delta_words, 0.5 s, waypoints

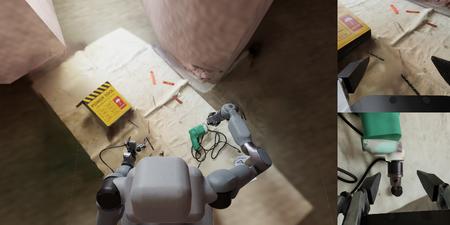R 309 1439 371, -20 98 4, -41 -12 91, 64. L -228 1307 223, 12 57 81, 99 -3 -13, 101. Camera 1539, -1 96 29, 100 1 0

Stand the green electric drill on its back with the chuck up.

R right 10 down 55 away 3 tipnear 1 cw 1 tipright 1 close 1
